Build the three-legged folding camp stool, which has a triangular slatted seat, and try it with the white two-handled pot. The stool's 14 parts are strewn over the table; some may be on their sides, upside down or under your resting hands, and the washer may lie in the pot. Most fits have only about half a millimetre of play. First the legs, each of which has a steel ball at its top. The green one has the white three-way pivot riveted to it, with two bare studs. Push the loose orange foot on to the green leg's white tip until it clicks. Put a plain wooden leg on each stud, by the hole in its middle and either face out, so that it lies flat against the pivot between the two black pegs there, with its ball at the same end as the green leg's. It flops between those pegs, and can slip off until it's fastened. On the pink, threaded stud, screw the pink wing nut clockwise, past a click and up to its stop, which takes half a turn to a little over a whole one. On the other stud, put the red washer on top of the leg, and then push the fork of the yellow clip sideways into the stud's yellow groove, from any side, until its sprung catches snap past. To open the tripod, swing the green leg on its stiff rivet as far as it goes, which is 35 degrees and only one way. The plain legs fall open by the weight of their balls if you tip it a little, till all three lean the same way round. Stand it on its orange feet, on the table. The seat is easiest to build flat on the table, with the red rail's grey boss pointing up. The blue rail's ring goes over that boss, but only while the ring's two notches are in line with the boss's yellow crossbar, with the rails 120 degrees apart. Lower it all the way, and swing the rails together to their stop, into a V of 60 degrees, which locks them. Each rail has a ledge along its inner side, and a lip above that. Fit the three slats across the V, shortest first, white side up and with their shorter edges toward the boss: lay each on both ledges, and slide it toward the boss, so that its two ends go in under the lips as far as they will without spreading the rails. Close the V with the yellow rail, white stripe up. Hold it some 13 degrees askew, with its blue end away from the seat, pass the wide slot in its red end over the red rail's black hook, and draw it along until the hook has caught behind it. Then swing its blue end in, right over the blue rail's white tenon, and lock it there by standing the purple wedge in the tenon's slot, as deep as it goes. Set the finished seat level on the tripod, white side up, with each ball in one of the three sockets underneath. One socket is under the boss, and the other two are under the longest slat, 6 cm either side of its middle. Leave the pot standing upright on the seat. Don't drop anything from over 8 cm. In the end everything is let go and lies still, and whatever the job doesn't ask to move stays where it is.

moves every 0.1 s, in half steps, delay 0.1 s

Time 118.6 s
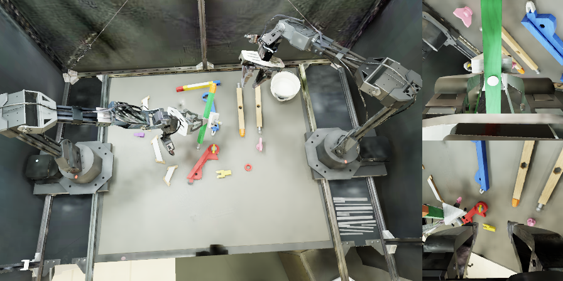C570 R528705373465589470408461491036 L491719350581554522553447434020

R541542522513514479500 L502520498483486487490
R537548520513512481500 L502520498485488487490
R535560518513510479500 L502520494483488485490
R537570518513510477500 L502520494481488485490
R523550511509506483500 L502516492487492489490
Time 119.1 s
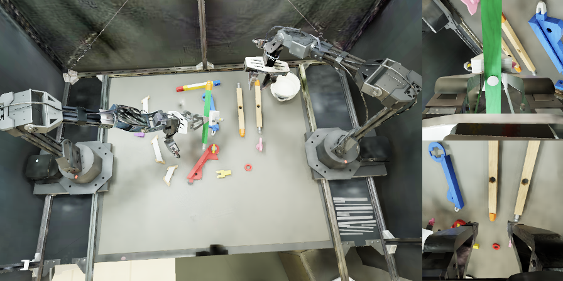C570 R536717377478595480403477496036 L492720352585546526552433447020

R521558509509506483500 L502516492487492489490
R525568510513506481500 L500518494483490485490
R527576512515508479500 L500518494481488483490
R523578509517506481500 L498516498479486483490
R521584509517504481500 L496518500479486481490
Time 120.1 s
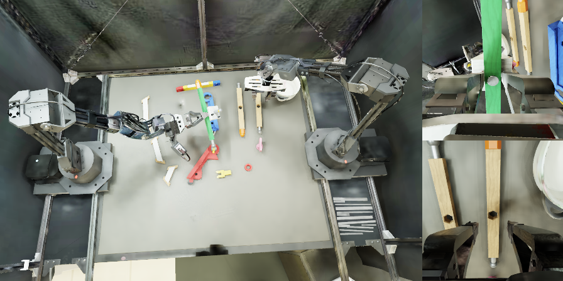C570 R544744381499600499400499502036 L491720356589526536536409477020

R502506500 L465506518478480471490
R502506498 L461504520480480471490
R504504498 L469506514485486481490
R504504498 L471506512489488485490
L471508512491490487490
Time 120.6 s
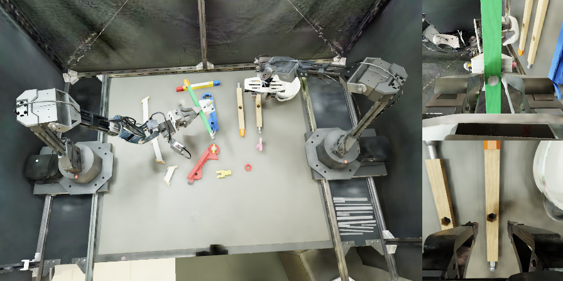C570 R545745381500600500400500502036 L485719360588513546518402494020

L471506512491490487490
L473508510491492489490
L477510509492494492490
L482512507494496496490
L482510505494494496490
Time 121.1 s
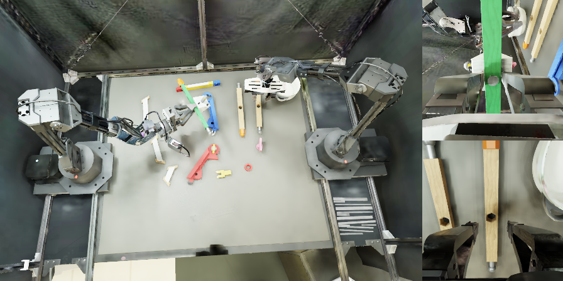C570 R545745381500600500400500502036 L481717362586507550509400499020

L482512505494494496490
L482510503492496496490
L484510501492498496490
L488512499
L490510501
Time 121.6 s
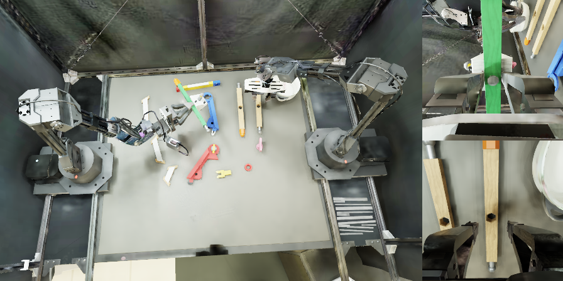C570 R545745381500600500400500502036 L479717363585505553505400502020

L492510500
L492510500
L492510498
L494512498
L496508498
L498508498
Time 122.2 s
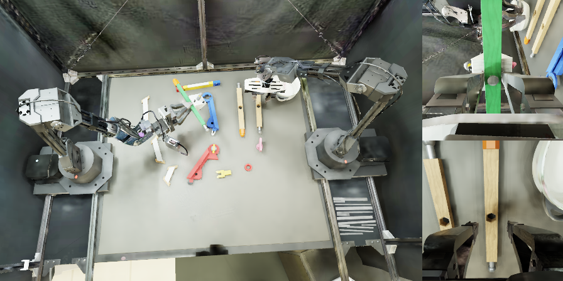C570 R545745381500600500400500502036 L478717363585505553504400503020

L498506500
hold
hold
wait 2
R498512500
R500524502
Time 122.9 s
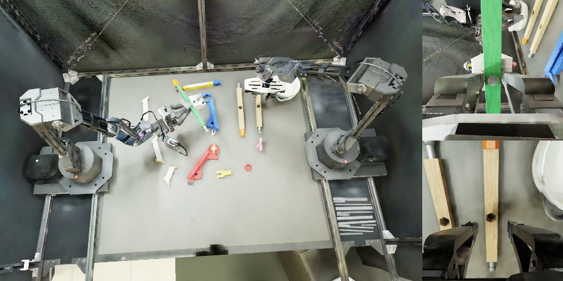C570 R545745381500600500400500502036 L478718363585506553505400503020

R500532500
R500530500
R500526500
R500522500
R502516500
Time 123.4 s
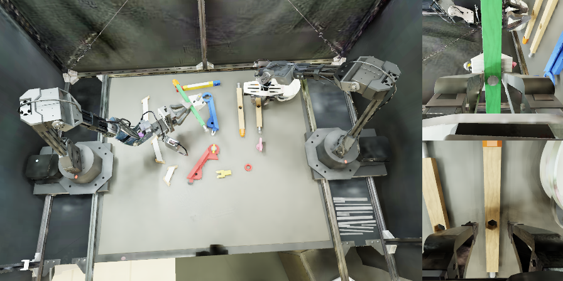C570 R544751381500600500400500502036 L478718363585505553504400503020

R502516500
R502514500
R502514500
R502514500
R502510502
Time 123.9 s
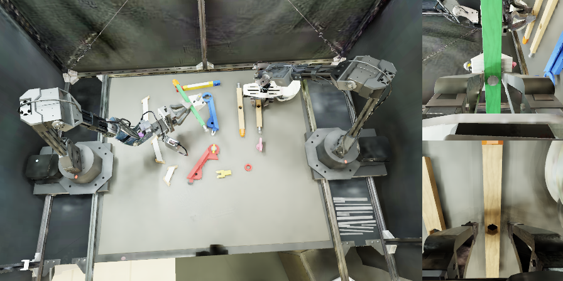C570 R544754381500600500400500502036 L478718363585505553504400503020

R502504500
hold
hold
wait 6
R502500502500500498464
R500500502500500498464
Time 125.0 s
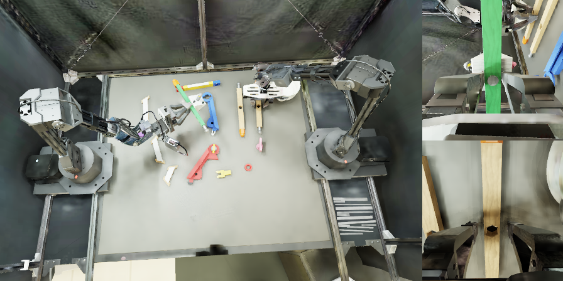C570 R545755381501600500400501502029 L478718363585505553504400503020

R489476509504500504479
R479452519508500508481
R471428518507500510481
R467414514505500510481
R450408503501498512490
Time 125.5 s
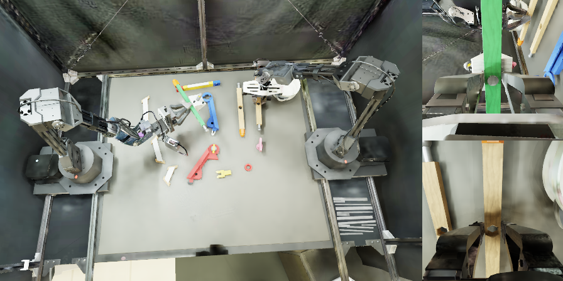C570 R543749382499600502400499502020 L478718363585505553504400503020

R432404498499496514490
R417410489497494514490
R411418487493494514490
R409414487493494518490
R411414487493494518490
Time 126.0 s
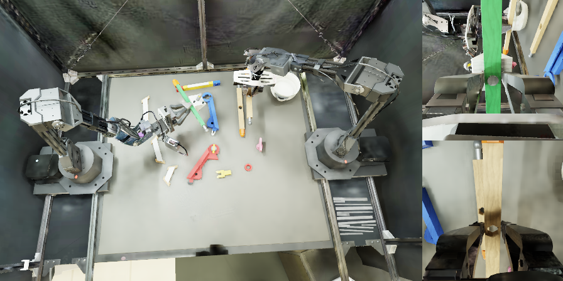C570 R530733381492600498400492501020 L478718363585505553504400503020

R411410485493492520490
R409410485493490522490
R407410482493488524490
R405410480492486526490
R403414476490482527490
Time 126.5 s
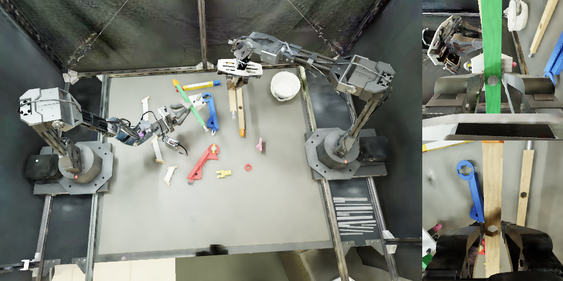C570 R512716379479597491402479498020 L478718363585505553504400503020

R403416476490480527490
R411424475490478529490
R417432473490476531490
R440458472492480526490
R459482476495486516490
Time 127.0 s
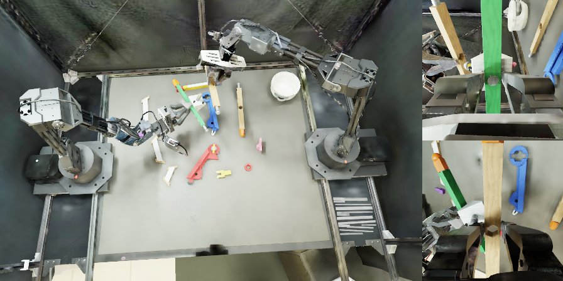C570 R495704375464591479409461489020 L478718363585505553504400503020

R471492478497490512490
R475494482497492510490
R481494485499492510490
R483496485500494506490
R485498485500494506490
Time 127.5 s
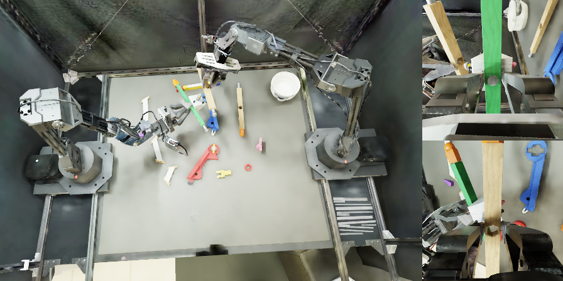C570 R491705373460588474411456486020 L478718363585505553504400503020

R485500485500496504490
R485500487502496504490
R491498487
R493492488
R492490492
